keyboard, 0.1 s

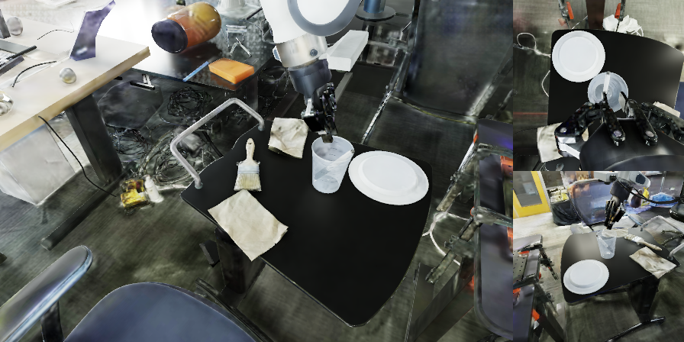R 149 412 547, 37 91 -19, -44 -1 -90, 29. Camera 566, -1 69 72, 100 2 0

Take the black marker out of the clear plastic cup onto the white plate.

> d1 f3
